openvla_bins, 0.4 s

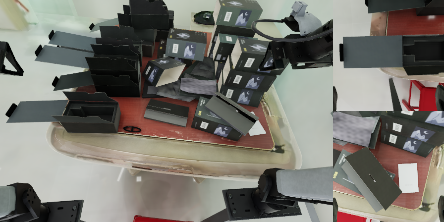R 303 -121 456, -15 18 97, 98 -8 17, 98. L -395 -94 394, -2 23 97, 100 0 2, 98. Camera 555, 4 -62 -79

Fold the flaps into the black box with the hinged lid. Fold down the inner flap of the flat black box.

84 172 159 134 55 79 255 143 159 137 128 183 194 255
